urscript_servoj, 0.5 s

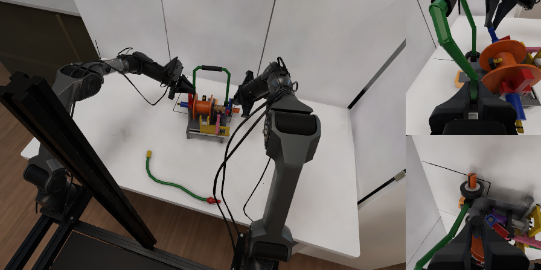R joints 9 118 -92 32 51 70, 465 -137 141, 25 46 -85, -93 -13 -34, 15. L joints -9 136 -103 -70 61 111, 486 38 125, 12 -87 -48, -99 -13 -1, 10. Camera -159 -195 799, 55 16 -82, 29 -96 0
servoj([0.1652, 2.0681, -1.6138, 0.5562, 0.8828, 1.2281]) # right
rq_move(217) # right
servoj([-0.1628, 2.3762, -1.8037, -1.2302, 1.0676, 1.9453]) # left
rq_move(230) # left

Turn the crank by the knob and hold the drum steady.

servoj([0.1663, 2.1938, -1.6600, 0.5938, 0.8130, 1.1728]) # right
rq_move(255) # right
servoj([-0.1660, 2.3827, -1.8053, -1.2273, 1.0698, 1.9522]) # left
rq_move(255) # left
